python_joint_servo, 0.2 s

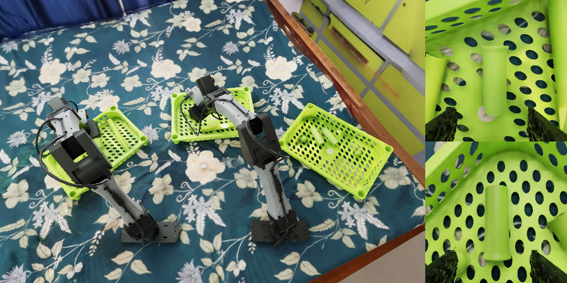R joints 28 131 107 -35 -15 -14, 478 73 71, 32 45 -83, 73 -68 -9, 57. L joints 38 115 91 -50 5 14, 359 495 81, 27 9 -96, 40 -92 2, 57. Camera -154 -15 966, 48 2 -88, 0 -100 -2
right.servo_j([0.493, 2.292, 1.868, -0.606, -0.256, -0.240])
right.gripper.move(0.057)
left.servo_j([0.667, 2.014, 1.582, -0.865, 0.087, 0.237])
left.gripper.move(0.057)

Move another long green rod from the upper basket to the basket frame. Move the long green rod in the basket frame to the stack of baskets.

right.servo_j([0.495, 2.325, 1.895, -0.601, -0.253, -0.248])
right.gripper.move(0.058)
left.servo_j([0.652, 2.037, 1.558, -0.816, 0.066, 0.210])
